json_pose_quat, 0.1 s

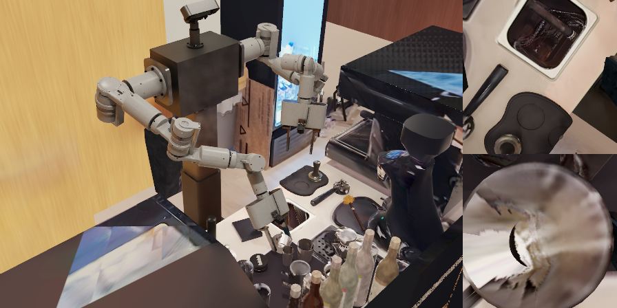R 604 -108 40, 57 -1 -82, -1 -100 1, 70. L 474 107 287, 14 -20 -97, -82 -58 0, 78. Base. Camera 1412 -1075 1282, -61 55 -56, 67 75 0
{"right": {"position": [0.604, -0.108, 0.040], "rotation": [0.005, 0.955, -0.002, 0.297], "gripper": 0.070}, "left": {"position": [0.474, 0.107, 0.287], "rotation": [0.056, 0.881, -0.457, 0.111], "gripper": 0.078}, "base": [0.000, 0.000, 0.000]}

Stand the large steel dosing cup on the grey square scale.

{"right": {"position": [0.603, -0.105, 0.046], "rotation": [0.002, 0.954, 0.001, 0.299], "gripper": 0.029}, "left": {"position": [0.473, 0.107, 0.287]}}
